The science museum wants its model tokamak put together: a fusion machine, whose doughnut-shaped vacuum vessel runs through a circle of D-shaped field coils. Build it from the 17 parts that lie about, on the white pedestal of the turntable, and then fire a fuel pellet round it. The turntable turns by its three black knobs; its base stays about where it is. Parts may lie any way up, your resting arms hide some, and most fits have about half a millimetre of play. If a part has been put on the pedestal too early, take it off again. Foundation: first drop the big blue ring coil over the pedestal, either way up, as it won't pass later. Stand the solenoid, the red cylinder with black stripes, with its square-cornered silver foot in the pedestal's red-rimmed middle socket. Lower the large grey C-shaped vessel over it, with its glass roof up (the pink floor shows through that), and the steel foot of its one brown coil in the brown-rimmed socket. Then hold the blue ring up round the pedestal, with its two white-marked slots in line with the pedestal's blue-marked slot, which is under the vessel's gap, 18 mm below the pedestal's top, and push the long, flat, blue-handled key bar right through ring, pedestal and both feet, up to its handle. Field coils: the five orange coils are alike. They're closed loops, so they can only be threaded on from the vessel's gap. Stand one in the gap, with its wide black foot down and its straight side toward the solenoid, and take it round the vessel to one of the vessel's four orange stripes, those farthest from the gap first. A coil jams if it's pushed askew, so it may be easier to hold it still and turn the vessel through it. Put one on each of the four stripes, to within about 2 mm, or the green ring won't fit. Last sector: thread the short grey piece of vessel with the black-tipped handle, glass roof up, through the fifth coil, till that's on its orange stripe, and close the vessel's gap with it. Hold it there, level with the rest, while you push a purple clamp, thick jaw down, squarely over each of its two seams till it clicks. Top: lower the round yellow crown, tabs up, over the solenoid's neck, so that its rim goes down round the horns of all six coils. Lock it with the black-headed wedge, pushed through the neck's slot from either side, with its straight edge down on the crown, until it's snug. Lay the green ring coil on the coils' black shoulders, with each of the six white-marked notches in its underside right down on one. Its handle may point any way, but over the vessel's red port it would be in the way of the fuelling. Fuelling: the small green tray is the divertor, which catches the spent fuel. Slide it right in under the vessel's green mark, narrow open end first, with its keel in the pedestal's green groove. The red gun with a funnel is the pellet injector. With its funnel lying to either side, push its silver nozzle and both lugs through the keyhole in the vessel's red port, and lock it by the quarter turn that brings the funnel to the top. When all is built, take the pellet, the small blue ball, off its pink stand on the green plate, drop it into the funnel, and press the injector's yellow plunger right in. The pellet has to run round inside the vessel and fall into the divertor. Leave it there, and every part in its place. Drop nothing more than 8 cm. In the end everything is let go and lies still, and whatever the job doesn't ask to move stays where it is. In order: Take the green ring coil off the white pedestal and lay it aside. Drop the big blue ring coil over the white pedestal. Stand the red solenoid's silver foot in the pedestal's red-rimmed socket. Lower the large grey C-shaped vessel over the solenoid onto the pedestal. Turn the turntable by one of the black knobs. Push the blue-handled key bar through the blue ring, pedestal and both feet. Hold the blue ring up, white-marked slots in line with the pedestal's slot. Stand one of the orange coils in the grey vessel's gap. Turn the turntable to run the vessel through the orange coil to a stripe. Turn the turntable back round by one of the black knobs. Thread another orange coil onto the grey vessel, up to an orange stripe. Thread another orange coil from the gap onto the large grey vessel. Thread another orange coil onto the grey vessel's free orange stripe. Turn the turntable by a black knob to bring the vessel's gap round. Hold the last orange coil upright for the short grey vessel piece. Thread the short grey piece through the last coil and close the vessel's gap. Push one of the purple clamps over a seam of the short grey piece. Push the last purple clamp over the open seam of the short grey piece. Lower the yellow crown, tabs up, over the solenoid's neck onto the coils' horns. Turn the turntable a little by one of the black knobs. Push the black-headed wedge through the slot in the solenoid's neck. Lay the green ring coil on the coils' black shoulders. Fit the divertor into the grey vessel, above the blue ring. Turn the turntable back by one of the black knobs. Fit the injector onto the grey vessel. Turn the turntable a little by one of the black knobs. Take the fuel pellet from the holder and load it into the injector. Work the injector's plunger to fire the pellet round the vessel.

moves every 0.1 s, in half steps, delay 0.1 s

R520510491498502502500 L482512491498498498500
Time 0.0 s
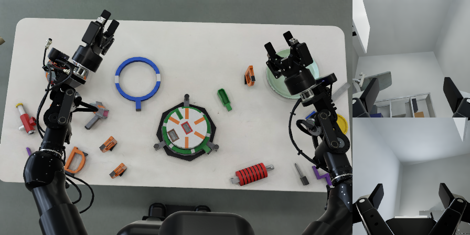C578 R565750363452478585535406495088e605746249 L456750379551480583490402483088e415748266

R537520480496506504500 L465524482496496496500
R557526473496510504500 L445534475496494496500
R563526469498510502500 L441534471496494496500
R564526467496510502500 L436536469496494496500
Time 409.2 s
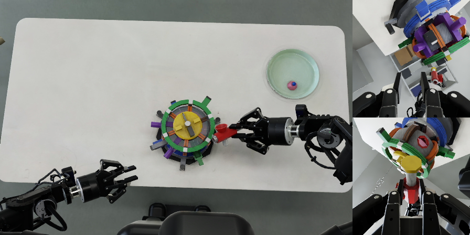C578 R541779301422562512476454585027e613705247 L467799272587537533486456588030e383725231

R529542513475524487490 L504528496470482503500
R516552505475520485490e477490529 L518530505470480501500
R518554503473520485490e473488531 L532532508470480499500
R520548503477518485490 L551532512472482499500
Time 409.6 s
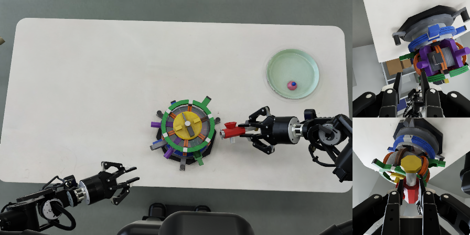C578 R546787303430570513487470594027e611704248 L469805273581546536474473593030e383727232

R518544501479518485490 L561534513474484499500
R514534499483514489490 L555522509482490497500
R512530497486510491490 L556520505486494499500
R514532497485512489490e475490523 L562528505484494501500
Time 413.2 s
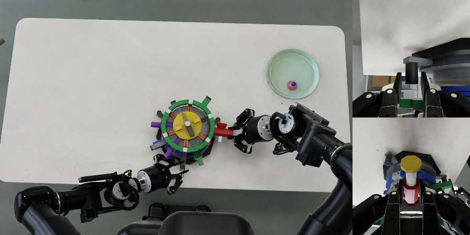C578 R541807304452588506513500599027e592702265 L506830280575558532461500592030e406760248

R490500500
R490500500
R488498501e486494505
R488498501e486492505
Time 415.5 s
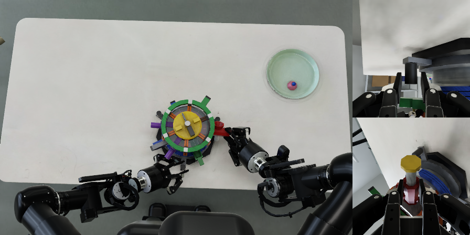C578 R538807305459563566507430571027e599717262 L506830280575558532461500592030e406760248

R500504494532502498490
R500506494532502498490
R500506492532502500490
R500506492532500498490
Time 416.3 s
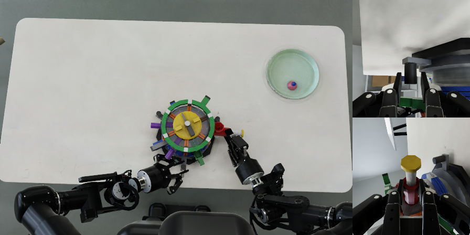C578 R538807305461525589503404528027e609754233 L506830280575558532461500592030e406760248

R498506494534500496490
R498506494532500498490
R500506494532502498490
R500506494518502499490e452546426
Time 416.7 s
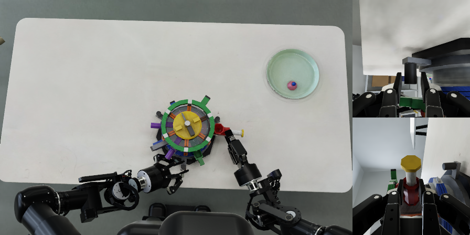C578 R538807305461505592500400506027e604765220 L506830280575558532461500592030e406760248

R500508494
R498504496
R498502496
R498502496
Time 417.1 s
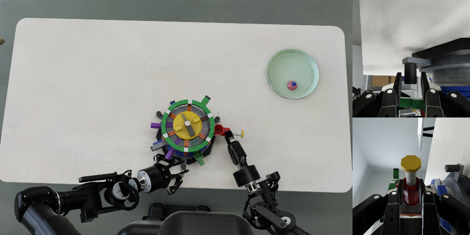C578 R538808304462501593500400501027e599771211 L506830280575558532461500592030e406760248

R498504496
R498502496
R498502498
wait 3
R500500498
R500500498500500500514
R500502498500500500509e493504486
R500500500500500500507e493504486
R506498504
R502498502
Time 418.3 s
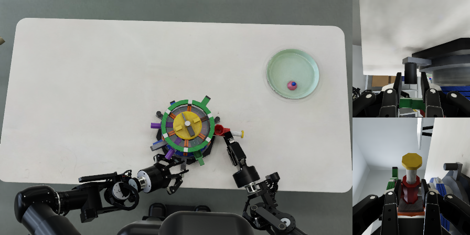C578 R538808304462501592500400501035e598771210 L506830280575558532461500592030e406760248

hold
R509498486
R514498467
R518502459
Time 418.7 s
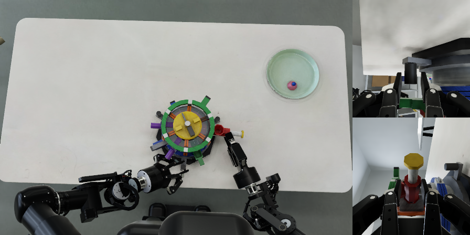C578 R539808302462500592501400501035e598770208 L506830280575558532461500592030e406760248

R518504459e497494444
R533500468498498494500e510484449
R545500476495496488500
R562502493497494478500
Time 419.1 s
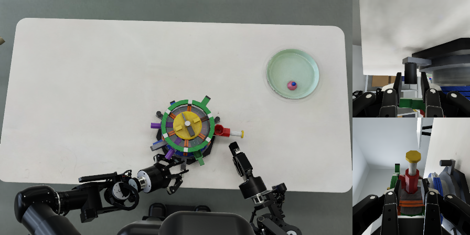C578 R545807295460503592497400502035e602767200 L506830280575558532461500592030e406760248

R570510507495490472500
R561508511497490476500e530468497
R561504517497492476494e524472495
R569508519495494474494
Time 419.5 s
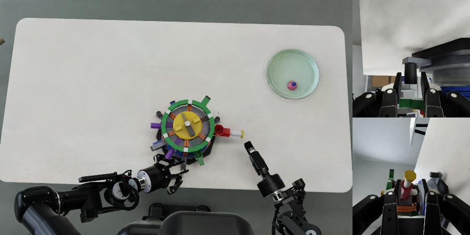C578 R555809296456511589482402504035e609760200 L506830280575558532461500592030e406760248

R567504521497494474500
R565500523497494474500
R569496525497494474500
R573492526499494472500
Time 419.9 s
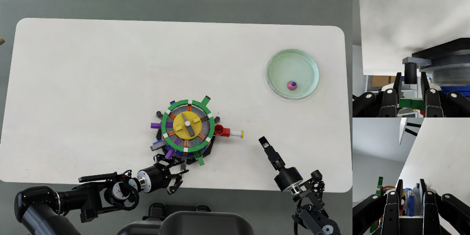C578 R568809300455522586465406506030e614753202 L506830280575558532461500592030e406760248

R545496516499496482500e510484502
R545492516497498484500e508484498
R557488519497500480500
R571482527499498474500
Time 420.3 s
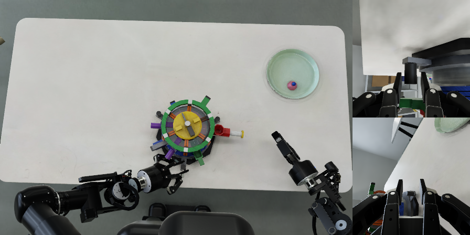C578 R579808304456529585453412506030e617748204 L506830280575558532461500592030e406760248

R545488518497498484500
R547486518497500484500
R557482519497500480500
R571474527499500474500
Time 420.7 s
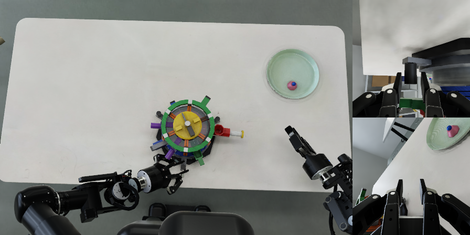C578 R589805308460537584442419508030e620742206 L506830280575558532461500592030e406760248

R545484518499500484500
R541506518497500478500
R549530520490502466500
R541546524490506464500
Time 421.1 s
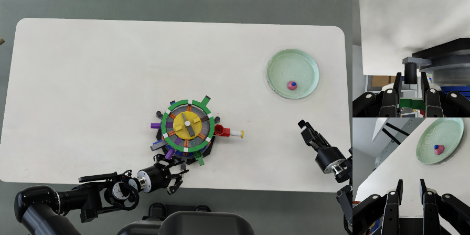C578 R601806313469547583427433511030e622739209 L506830280575558532461500592030e406760248

R521560521492506468500
R505552514495502478500
R503550520497504476500
R507558530496506466500
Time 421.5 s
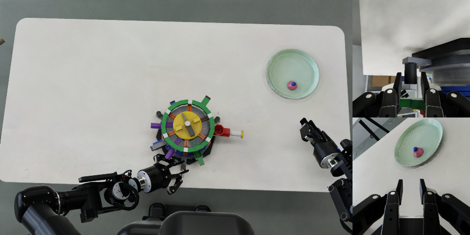C578 R605816316481555581416448516030e620743213 L506830280575558532461500592030e406760248

R497538518497504480500
R495526526501504480500
R502534538502506468500
R486530551506506466500
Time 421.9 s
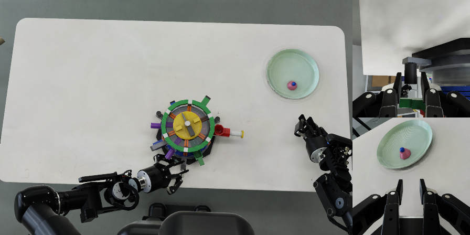C578 R606824321496558581408466520030e617750218 L506830280575558532461500592030e406760248

R485518557508506466500
R477502563512506467500
R475492561515506473500
R478494545511504481500
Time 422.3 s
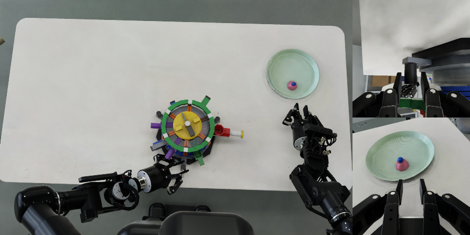C578 R603826334515549586403490523030e608759228 L506830280575558532461500592030e406760248

R488502537505504488500
R494506532504502492500
R495504530504500496500
R497506524502500496500
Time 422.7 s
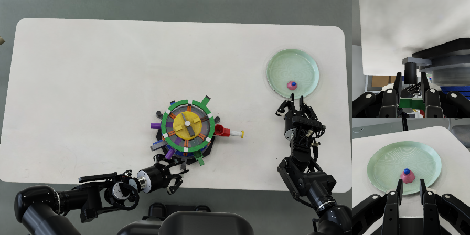C578 R602827341520545587403495524030e603762234 L506830280575558532461500592030e406760248

R497504520502502496500
R495504516502500496500
R497504514502500496500
R499504514
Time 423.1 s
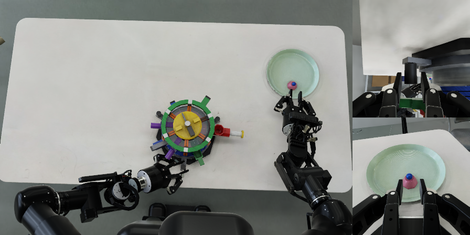C578 R601828344521544588403498525030e599763237 L506830280575558532461500592030e406760248

R497504514502500498500
R498502510
R498502504
hold
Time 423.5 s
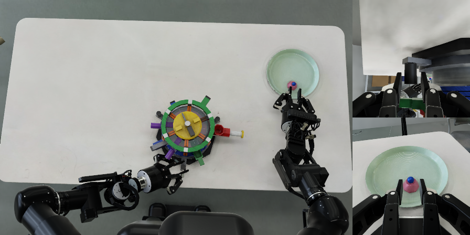C578 R601828347522542588403498525030e597764239 L506830280575558532461500592030e406760248

hold
hold
hold
hold
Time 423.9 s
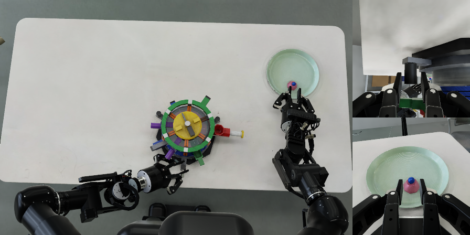C578 R601828347521542588403498524030e597764240 L506830280575558532461500592030e406760248

hold
R505508512 L500500500498500500488
R507516526 L500500500498500500488
R508512534 L486500505500502502492
R505508530 L474502505500504502500
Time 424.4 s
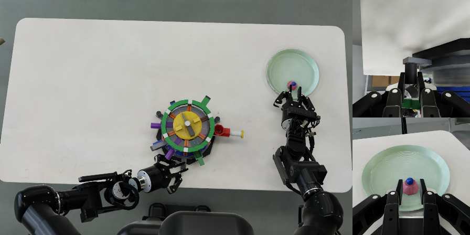C578 R602831350521543588403499524030e593765243 L505830280575559531462501592019e405759248

R503504518 L478500507
R500500510 L478502509500502502500
R500500508 L478500509
R500498508 L479500511500502500500
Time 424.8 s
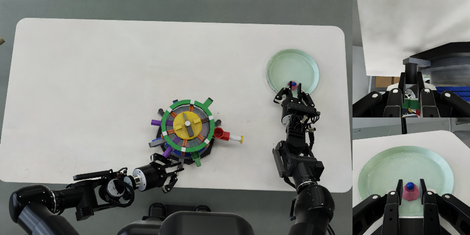C578 R603832353522543588403499524030e589765247 L501830280576559528464501593019e403757248

R500498506 L481502511
R500498506 L481502513502502500500
R500500506 L481500513
R500500506 L481500513
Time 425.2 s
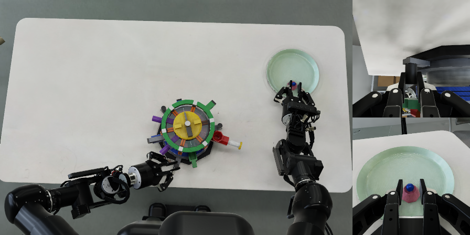C578 R603832354522543588403499524030e587765248 L498830281577558527467501594019e401755248

R500498504 L485502511500500502500
R500496504 L492502508
R500496502 L496500508
R500498502502502500478 L496500506
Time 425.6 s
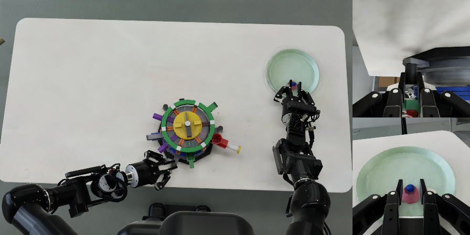C578 R603832354521543588403499524030e586765248 L497830282577559526467501594019e401754249

R500498502502502500478 L496500506
R500500502500500500487 L496500506
L496500506
L498500506
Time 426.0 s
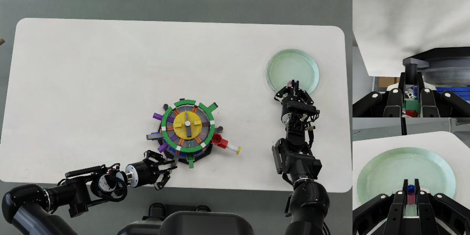C578 R603832354522542588403499525013e586765249 L497830282576559526467501594019e401754249

L498500504
R500500500500500500505
hold
hold
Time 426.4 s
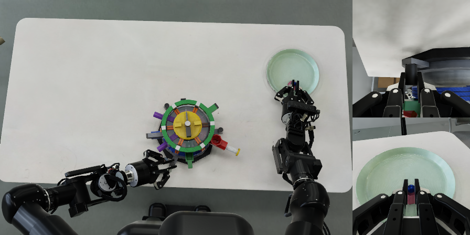C578 R603832354522542588403499525013e586765249 L496830282576559527467500594019e401754249

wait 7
L500500500500500500509
L500500500500500500509
L502500498500500500506
L502500494
L502500494
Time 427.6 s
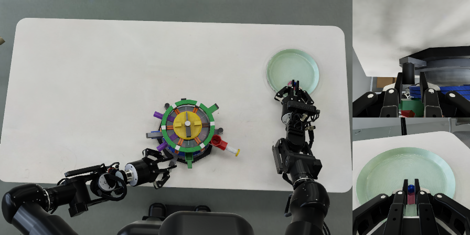C578 R603832354522542588403499525013e586765249 L496830283576559528466500594027e401754249

L502500494
L500502496
L490492492
L477484489
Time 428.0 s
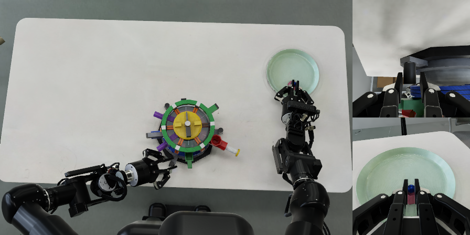C578 R603832354522542588403499525013e586765249 L496829282576559527466500594027e399753248

L469480489
L469480489
R500476500 L472474491
R500454500 L474468491
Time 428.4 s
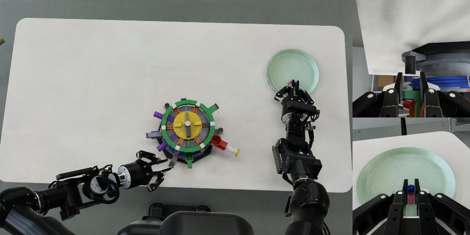C578 R603831354522542588403499525013e587764248 L491825281576559527466500594027e396749246

R488438501504492498500 L478468493
R474438499506482498500 L480472497
R466442498506480498500 L482474497
R462450492504478498500 L482474497
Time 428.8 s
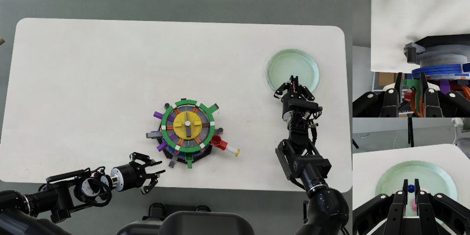C578 R597818355514539591401498516013e598760243 L486819279576559527466500594027e391742244

R449456488504474498500 L482472497
R453462488504476498500 L482474497
R451466482504476498500 L490486500
R447468479504474498500 L498494502
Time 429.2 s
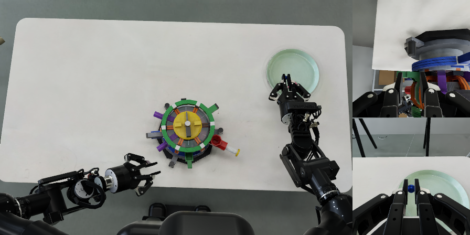C578 R588811353499537593400498500013e604757239 L483815277576560527466500594027e389738242

R451472478504476498500 L502496504
R451474476502476498500 L502496504
R445472471502474498500 L500496502
R447474471502476498500 L500498502
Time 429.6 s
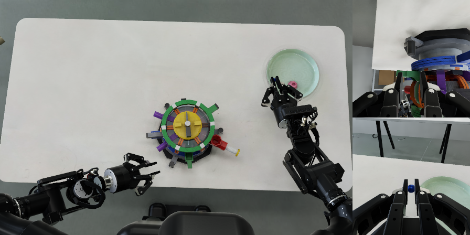C578 R574804347480534592402499479013e609753236 L483815278576559527466500594027e389738242

R448476468502476498500
R446476465502474498500
R448476464500474498500
R450478462500476498500
